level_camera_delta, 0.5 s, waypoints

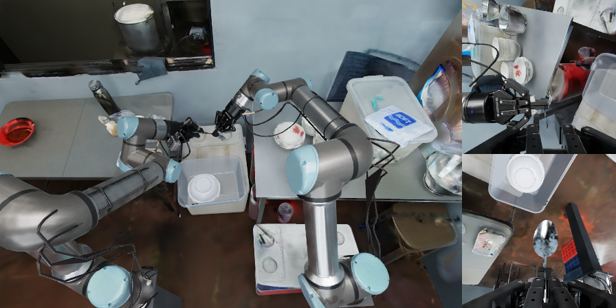R -83 860 701, -62 68 -38, 53 0 -85, 4. L -149 807 665, 67 61 42, -57 79 -24, 25. Camera 1069, -1 82 57, 100 2 0

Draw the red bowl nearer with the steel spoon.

R500499500501500499496 L512512508501501501475
